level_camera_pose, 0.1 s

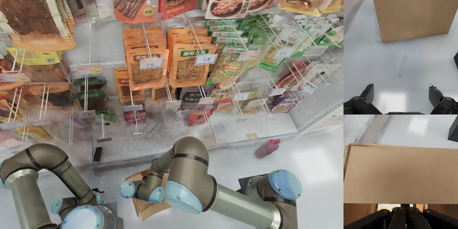R 15 1289 242, 41 88 23, 49 0 -87, 0. L -310 1483 183, 63 75 21, 23 7 -97, 88. Camera 1539, 8 86 50, 100 -9 0
R504822310541588523549500413000 L423871296563575521523507403088

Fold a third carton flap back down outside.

R505818311541588523549500413000
